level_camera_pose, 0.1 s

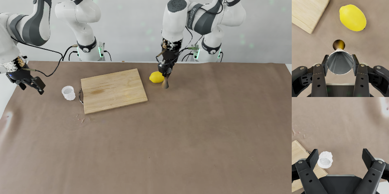R -493 715 541, 0 100 0, -96 0 28, 88. L 113 722 669, 0 100 -2, 65 2 76, 47. Camera 883, 1 81 58, 100 -1 0
R377679385500600500404500528088 L528681417500600498565502576047

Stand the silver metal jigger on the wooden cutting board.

R377679385500600500404500528087 L505680414500600501565500576007
